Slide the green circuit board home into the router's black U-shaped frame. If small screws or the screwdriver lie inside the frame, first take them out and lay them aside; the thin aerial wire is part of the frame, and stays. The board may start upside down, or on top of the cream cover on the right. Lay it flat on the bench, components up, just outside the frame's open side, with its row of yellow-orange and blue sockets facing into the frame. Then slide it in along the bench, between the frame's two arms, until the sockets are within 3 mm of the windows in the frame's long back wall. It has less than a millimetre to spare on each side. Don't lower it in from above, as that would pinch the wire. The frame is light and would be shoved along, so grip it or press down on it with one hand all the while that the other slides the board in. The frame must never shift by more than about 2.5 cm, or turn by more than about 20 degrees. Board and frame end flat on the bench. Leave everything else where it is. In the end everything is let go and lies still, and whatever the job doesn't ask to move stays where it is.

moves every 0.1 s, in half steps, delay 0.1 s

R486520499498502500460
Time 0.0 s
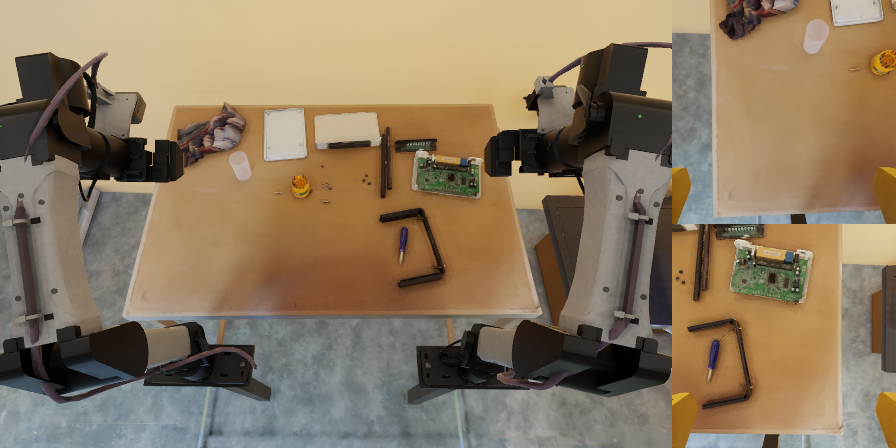C563 R571634345500588548600499501094 L415635344502588548600499498094

R474538499494504500460
R452566496490510500460
R442580495490516500476
R431598489488522501488
R430606491486526499500
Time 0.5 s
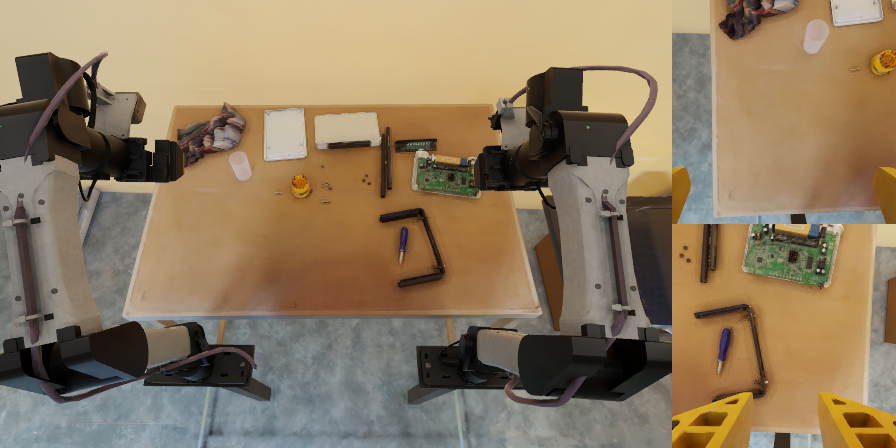C563 R559651345498592539600501503032 L415635344502588548600499498094

R428610491484530499500
R430612493486532499500
R430618497484534499500
R430624495482534499500
R434612497484532499500
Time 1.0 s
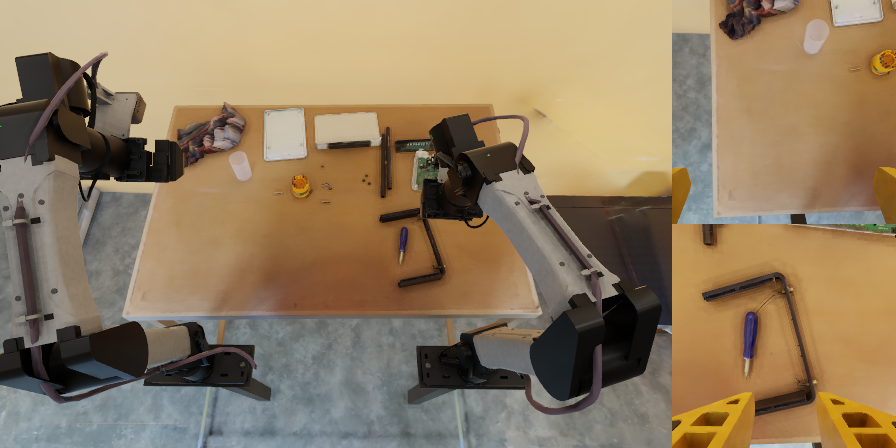C563 R541676343502597526600500493032 L415635344502588548600499498094

R440600497486528499500
R456574500492524498500
R468554499494520498500
R484526503498516498500
R494512504502510498500
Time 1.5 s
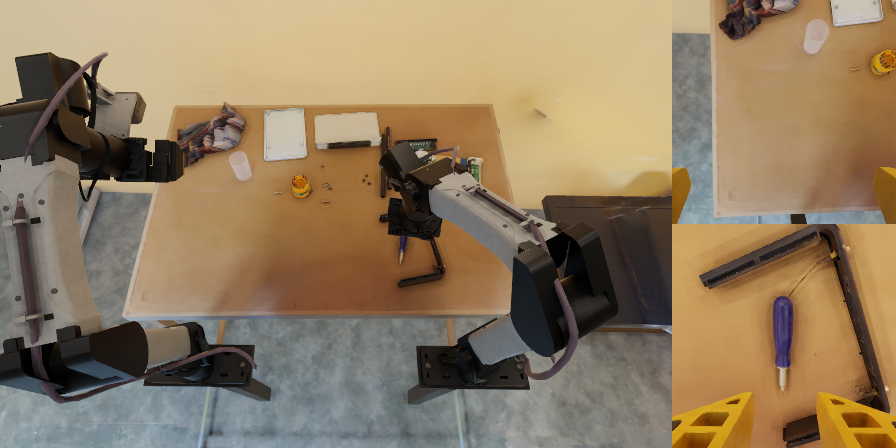C563 R531691342504599517598499483032 L415635344502588548600499498094

R500502506504506498500
R500502506504504498500
R500500506
R500500506
R500500504
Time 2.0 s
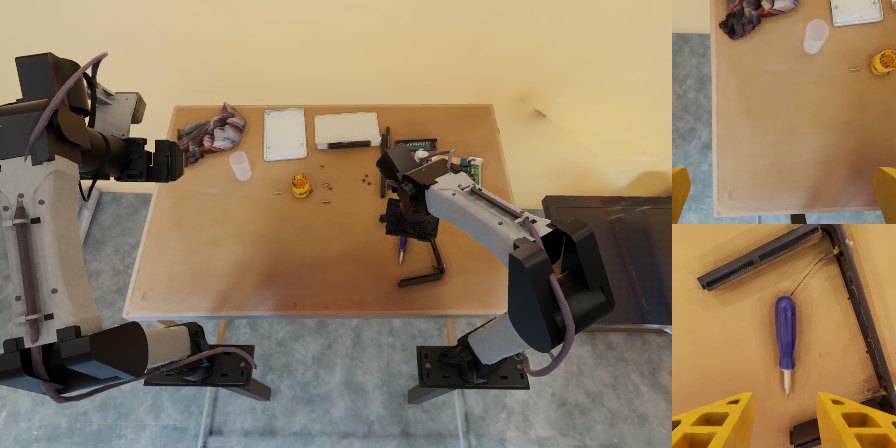C563 R531692342505598517598499479032 L415635344502588548600499498094

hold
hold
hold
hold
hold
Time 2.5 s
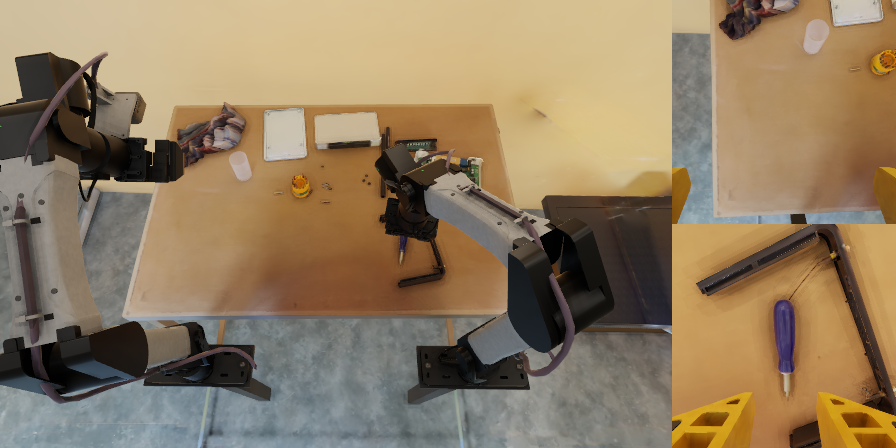C563 R531692342506598518598498479032 L415635344502588548600499498094

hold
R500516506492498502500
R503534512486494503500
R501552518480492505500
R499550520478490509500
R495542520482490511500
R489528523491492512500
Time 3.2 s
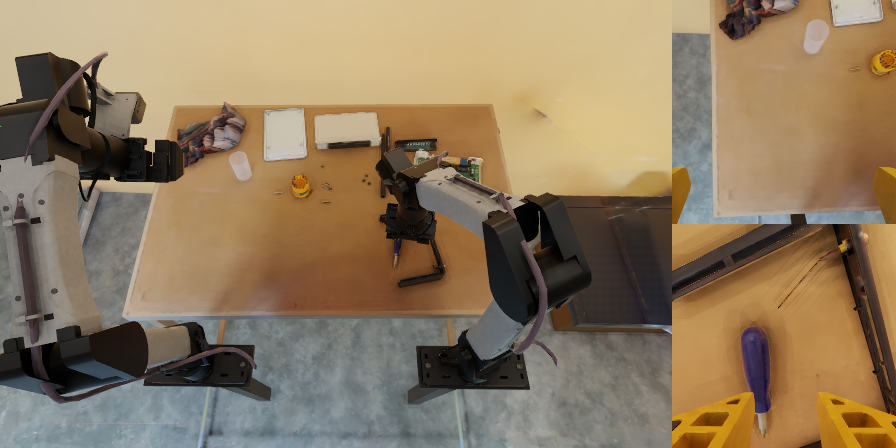C563 R533704343508600504598493481032 L415635344502588548600499498094

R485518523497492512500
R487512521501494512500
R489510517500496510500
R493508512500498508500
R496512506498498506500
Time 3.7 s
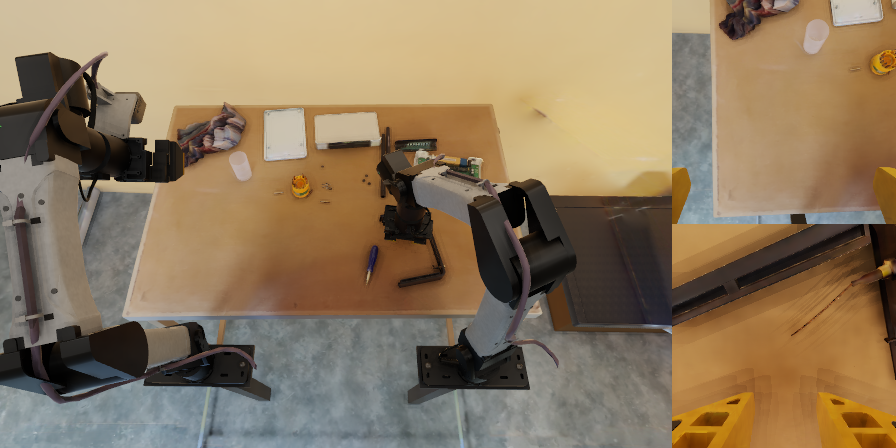C563 R532708345505600504599495484032 L415635344502588548600499498094

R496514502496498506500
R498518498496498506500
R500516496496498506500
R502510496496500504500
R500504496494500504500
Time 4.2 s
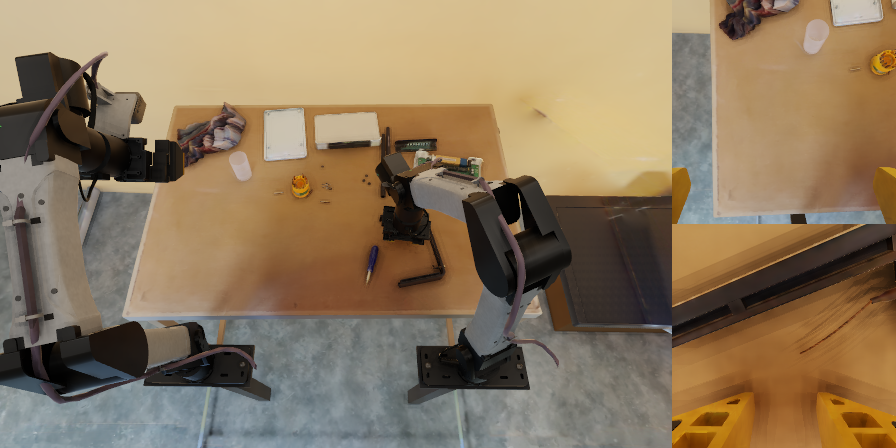C563 R531711346505600505599496484032 L415635344502588548600499498094

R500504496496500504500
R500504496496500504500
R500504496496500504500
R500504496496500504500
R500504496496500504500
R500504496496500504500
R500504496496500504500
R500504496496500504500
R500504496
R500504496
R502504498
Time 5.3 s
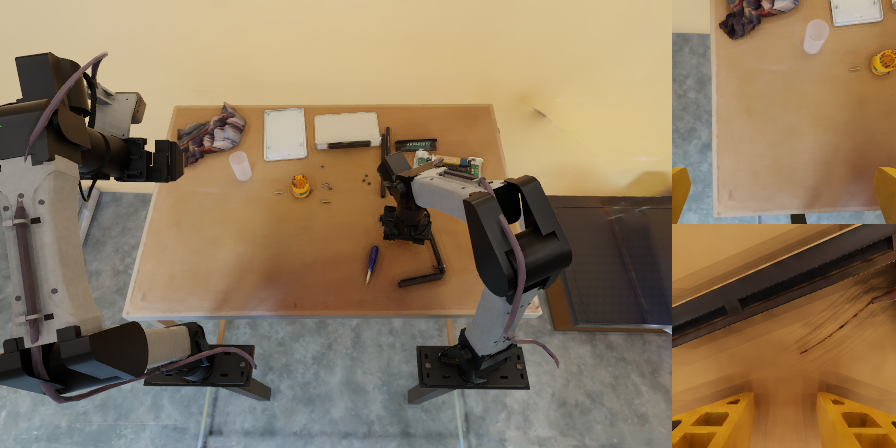C563 R531711346503600504599498484032 L415635344502588548600499498094

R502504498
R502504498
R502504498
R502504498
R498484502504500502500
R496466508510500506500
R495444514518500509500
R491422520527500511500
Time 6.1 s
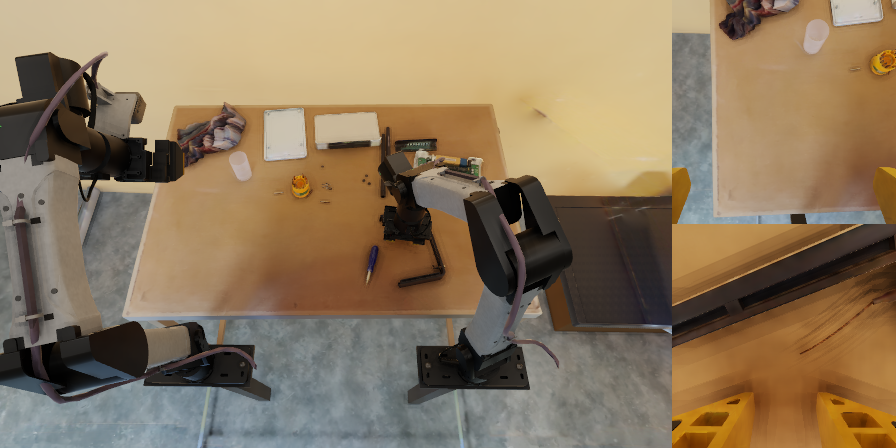C563 R531711346502600504599498484032 L415635344502588548600499498094

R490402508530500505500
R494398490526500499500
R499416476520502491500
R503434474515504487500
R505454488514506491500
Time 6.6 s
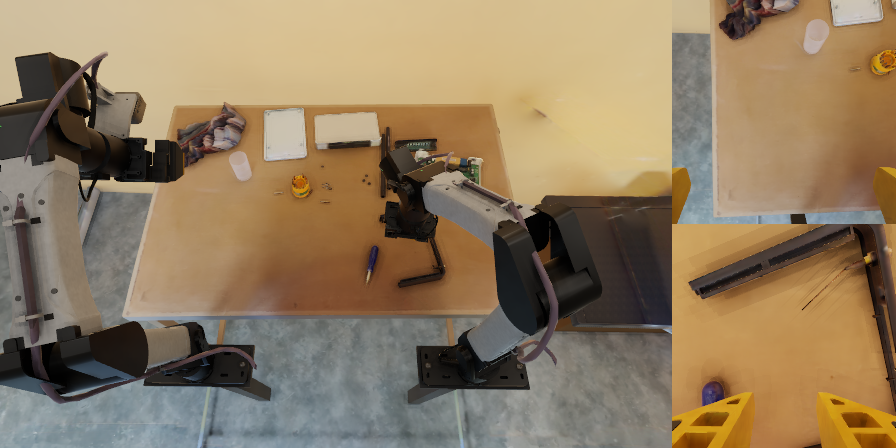C563 R530699343501599512599501486032 L415635344502588548600499498094

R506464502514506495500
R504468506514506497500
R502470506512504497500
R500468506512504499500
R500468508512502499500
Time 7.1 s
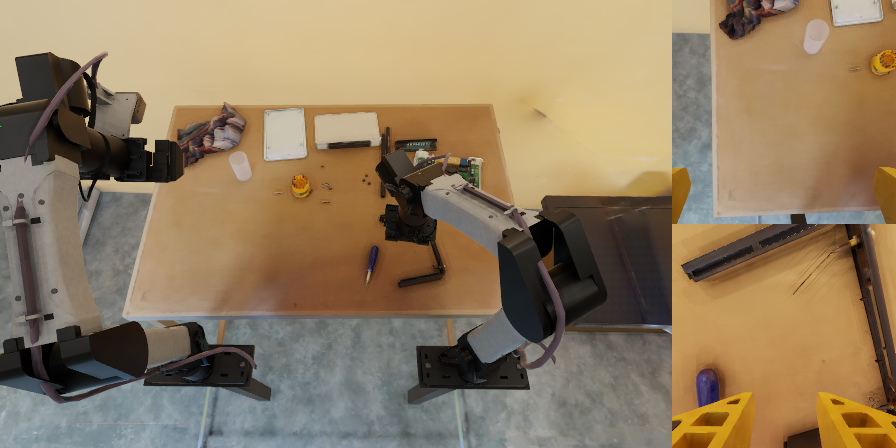C563 R531697341504599513599498485032 L415635344502588548600499498094

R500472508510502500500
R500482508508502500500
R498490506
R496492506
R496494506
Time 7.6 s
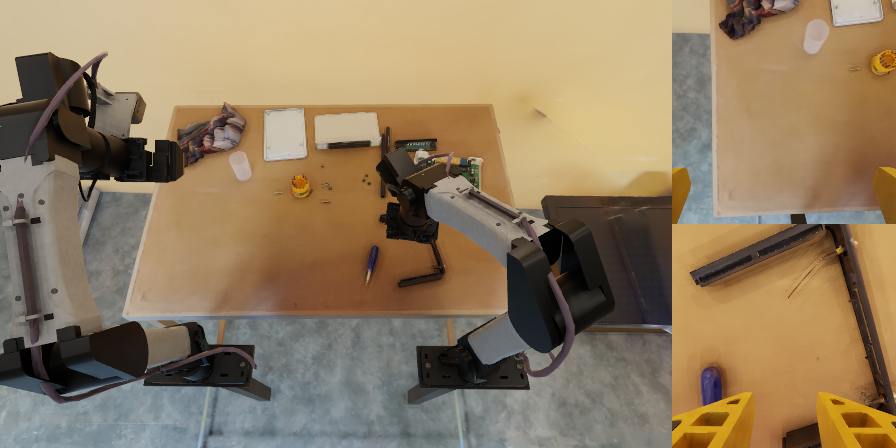C563 R531694341505598517599497484032 L415635344502588548600499498094

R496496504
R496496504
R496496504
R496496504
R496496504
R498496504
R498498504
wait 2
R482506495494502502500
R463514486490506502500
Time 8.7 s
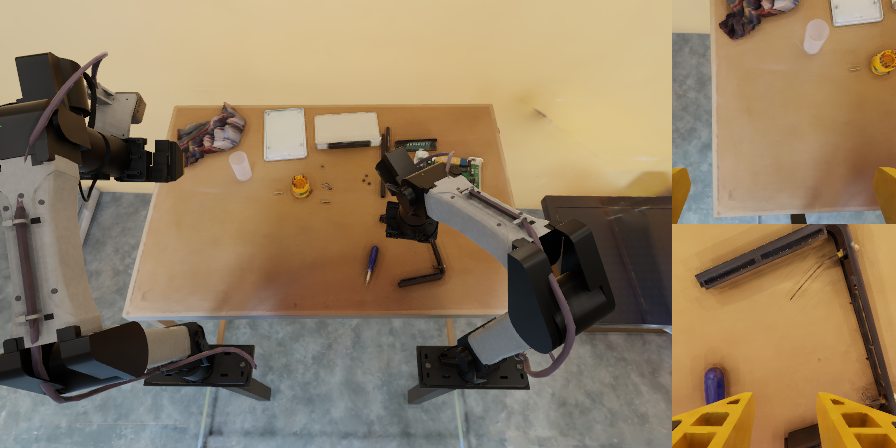C563 R531694342505598518599498484032 L415635344502588548600499498094

R441526475484510503500
R432544461474514503500
R442544463474516503500
R450548466476516503500
R459550472480516503500
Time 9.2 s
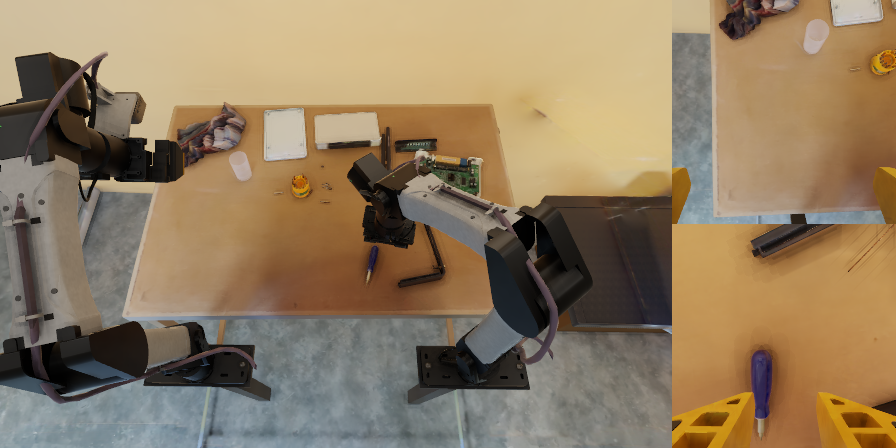C563 R519696339503599513598499480032 L415635344502588548600499498094

R467552471480514501500
R479540479484510501500
R487538487488506503500
R492538490492504502500
R497544488490502500500
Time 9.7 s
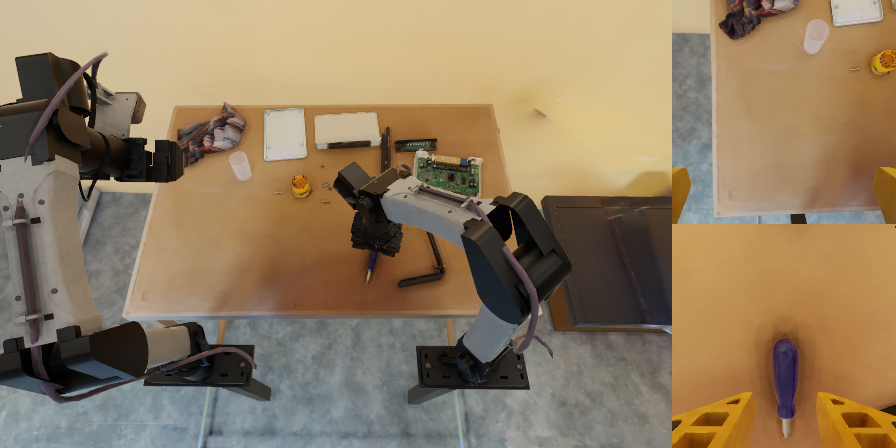C563 R514701337503600507597499475032 L415635344502588548600499498094

R503546480488502497500
R509550474486500495500
R511552471486500495500
R515554469484500493500
R515554469484500493500
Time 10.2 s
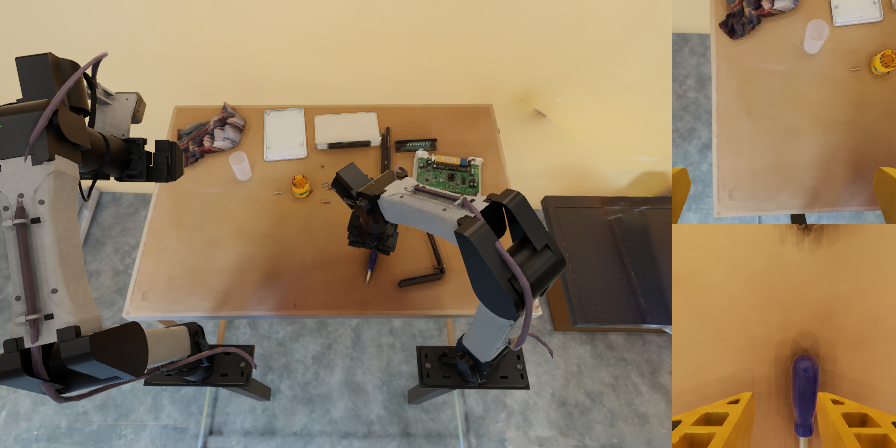C563 R512704339501600509597502474032 L415635344502588548600499498094

R515550469486500495500
R515544469486500495500
R517538467486500493500
R515536469486500495500
R515536469486500495500
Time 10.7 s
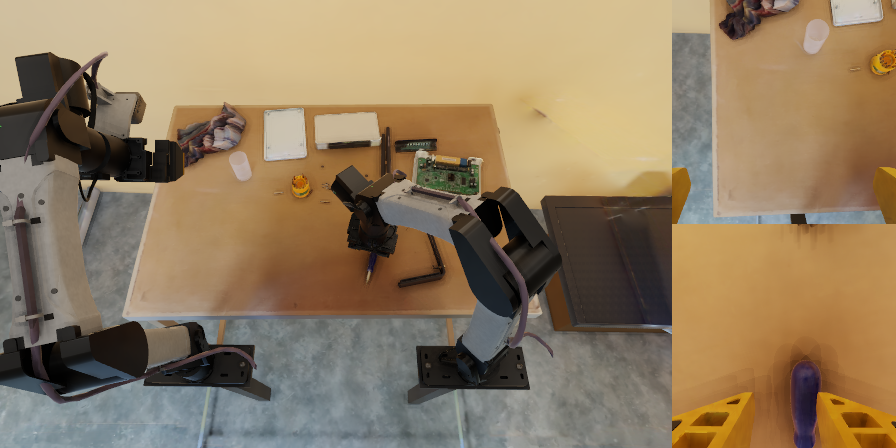C563 R512706338501600509597502474032 L415635344502588548600499498094

R517536469486500495500
R513528475488500495500
R505516488492500496500
R502506494
R502502496
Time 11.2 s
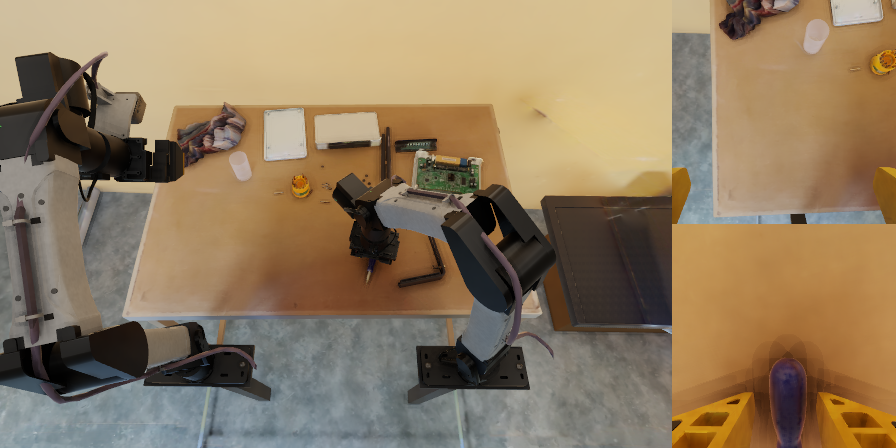C563 R514710335503600503597497474032 L415635344502588548600499498094

hold
hold
R500500500500500500468
R500500502500500500468
R500500500500500500483
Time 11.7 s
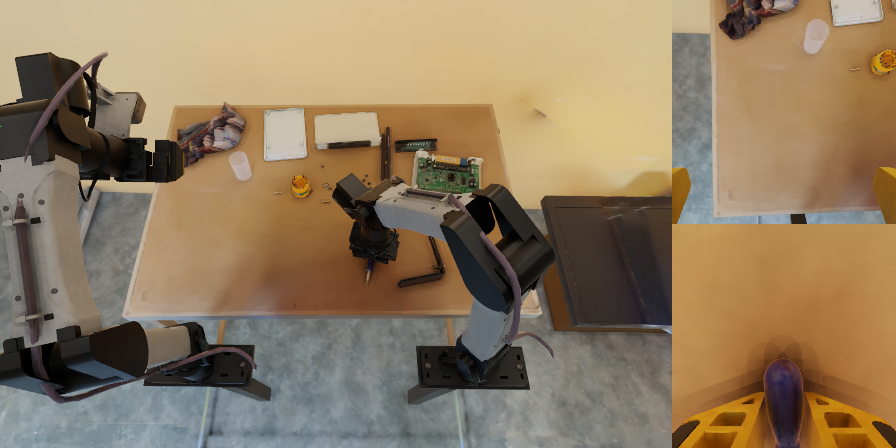C563 R514710335503600503597498474018 L415635344502588548600499498094

R500500500500500500483
R500500502500500500483
R498474504504500504490
R494450508510500508490
R513420519515500513490
R530394535521500517490
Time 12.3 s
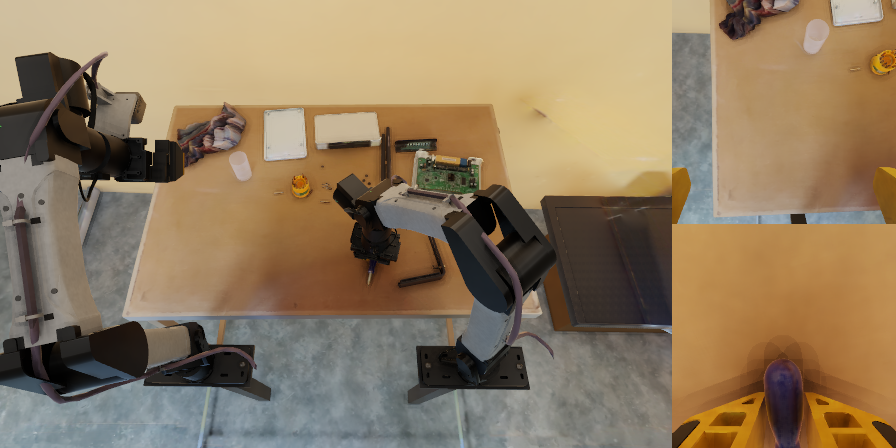C563 R515708334504600502597497474018 L415635344502588548600499498094

R580414544517500513490
R622448551510498506490
R650476543504492500490
R659490529498486496490
R659490527496482496490
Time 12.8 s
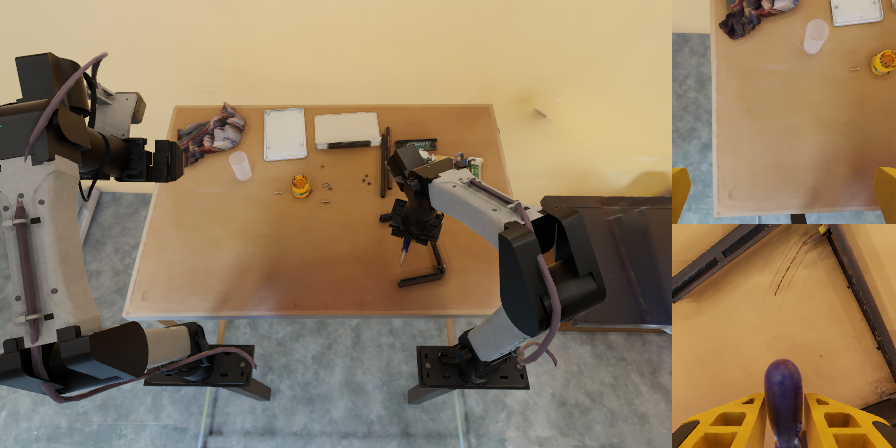C563 R540698342500600505594502466018 L415635344502588548600499498094

R658486531498480496490
R640500532500480496490
R622514539502480496490
R575534529502480498490
R541546528506482498490
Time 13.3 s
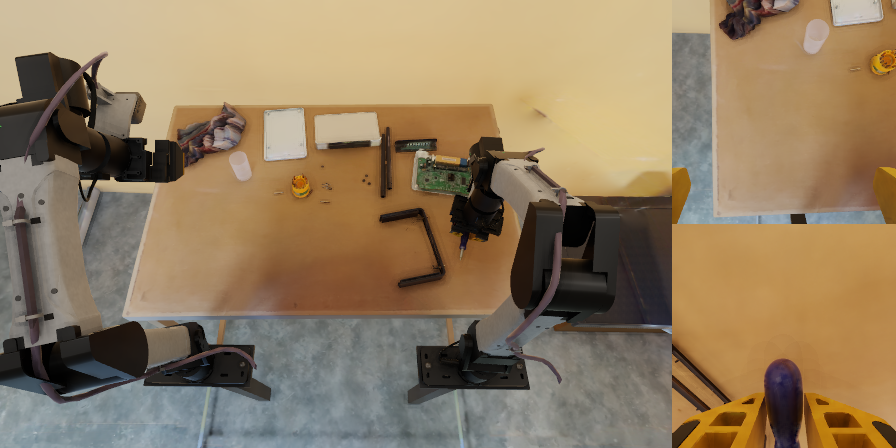C563 R568703345502600499595498468018 L415635344502588548600499498094

R517546519506486500490
R506552500500490500490
R506534494
R506516496
R506502502
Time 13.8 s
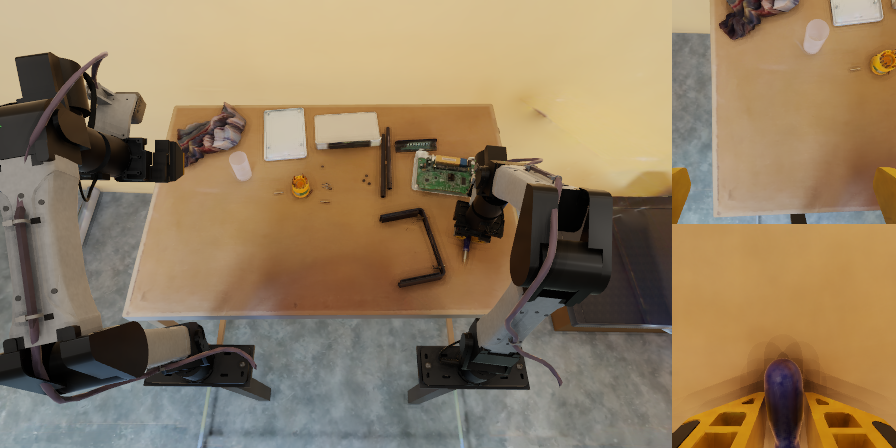C563 R569710348502600502596499474018 L415635344502588548600499498094

R506502502
R506504502
R506504502
R506502500
R506504500
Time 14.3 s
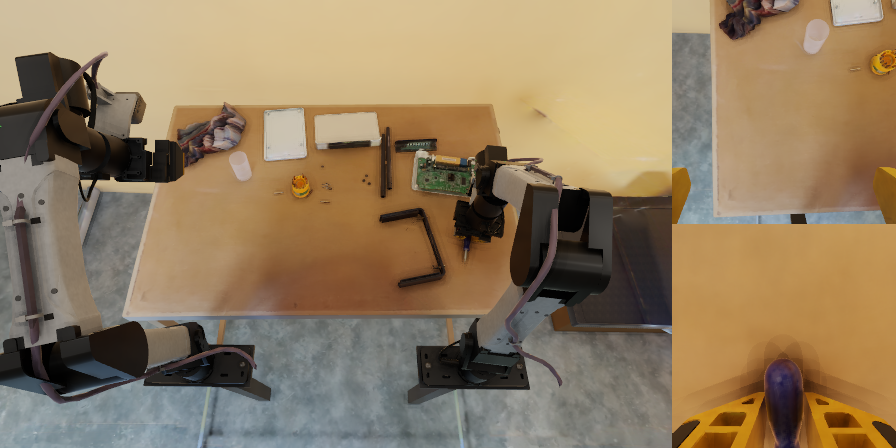C563 R569710348501600502597499474018 L415635344502588548600499498094

R504504498
R504502498
R504502498
R504502498
R504502498
R504502498
R502502498
R502502498
R504502498
R504482504508502498514
R505464512516502495512
R505438522524500495509
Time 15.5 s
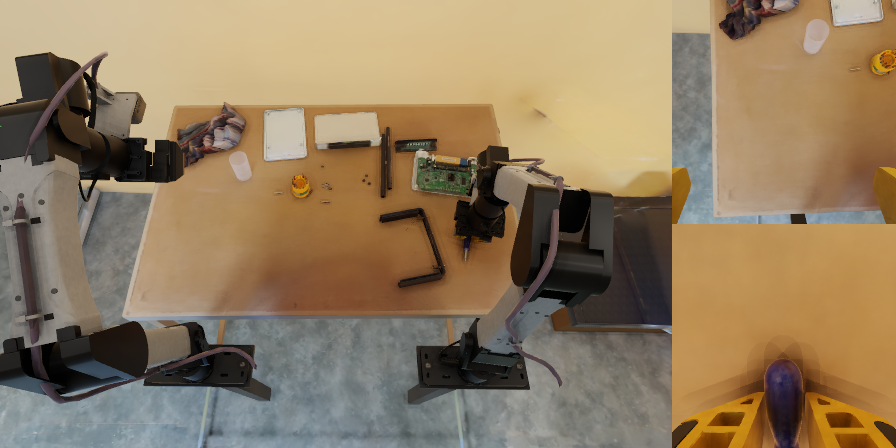C563 R569710348501600503597500475024 L415635344502588548600499498094

R505414532532498495500
R502416554530466499500
R499430570522436501500
R496442588514404505500
R488452599510382508500
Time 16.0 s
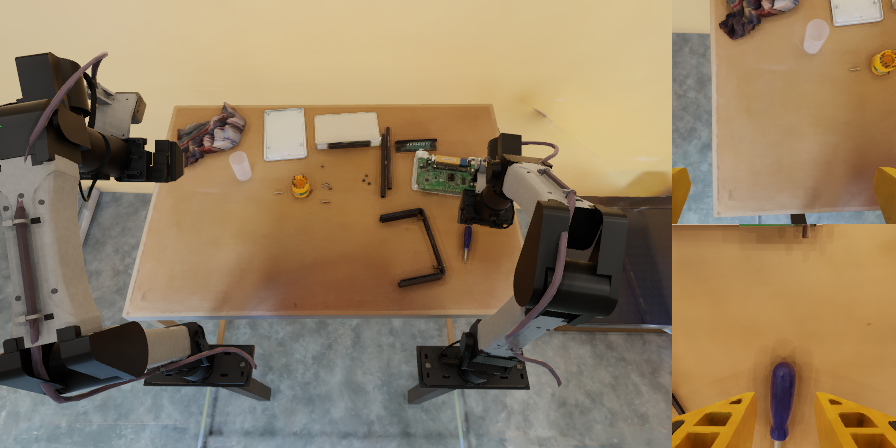C563 R571699357499599517600502497029 L415635344502588548600499498094

R482462599506370510500
R480462599509364512500
R481460603513362513500
R481458603515360513500
R482462595515370513500
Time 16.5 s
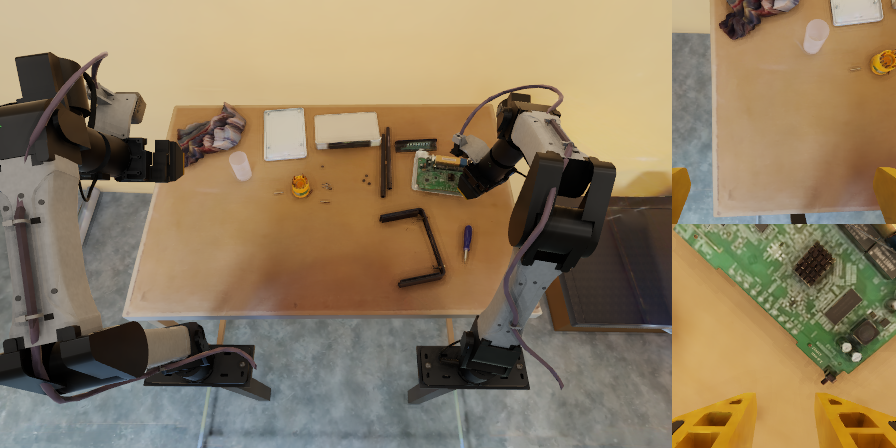C563 R570695375481598503571512569029 L415635344502588548600499498094

R482466587517380513500
R483472569517404511500
R482476555516426509500
R482478535512452507500
R479482521510472506500
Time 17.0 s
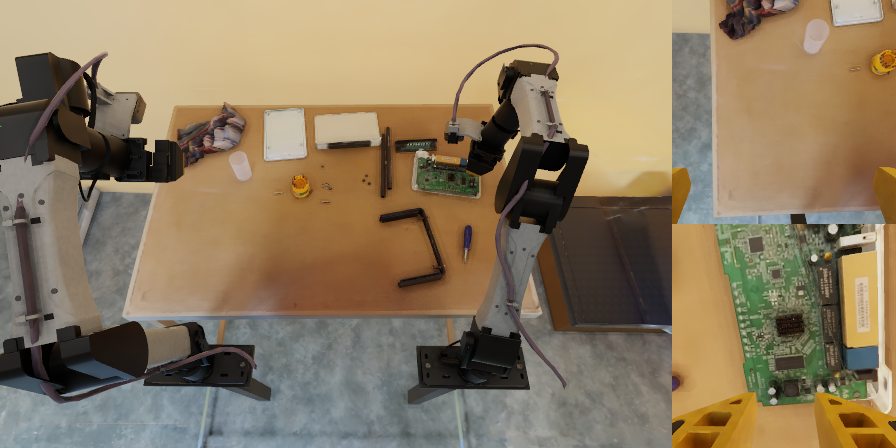C563 R570693387476597494523512597029 L415635344502588548600499498094

R478484511506484506500
R480484509504490506500
R480484509504494504500
R478486507504496504500
R482488505
